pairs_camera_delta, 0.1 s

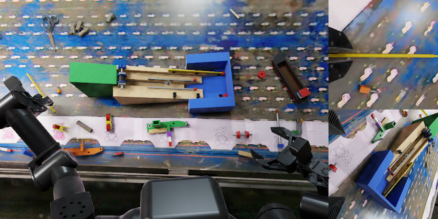R 337 103 879, -49 -37 79, 72 -68 12, 103. L -548 -19 1144, -12 0 99, 77 -62 10, 21. Camera 1102, -7 -24 -97

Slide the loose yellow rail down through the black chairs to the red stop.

R: position x=+0 y=+0 z=+0 rotation rx=+0.0 ry=-0.1 rz=-0.1 | L: position x=-6 y=-9 z=-8 rotation rx=-2.5 ry=+1.8 rz=-0.3 grip=+1
